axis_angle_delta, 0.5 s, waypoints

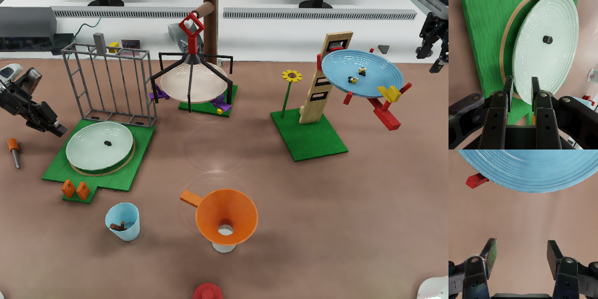R 479 -524 341, 1 0 -100, 100 10 1, 54. L 493 474 75, -20 -69 -69, -15 -68 72, 20. Camera -134 6 728, 65 -4 -76, -2 -100 3

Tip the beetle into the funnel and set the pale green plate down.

right position: 0.0 0.0 0.0; gripper: 5.4
left position: 0.8 -0.1 -1.4; rotation: 0.33 -0.94 -0.04 2.1; gripper: 2.0
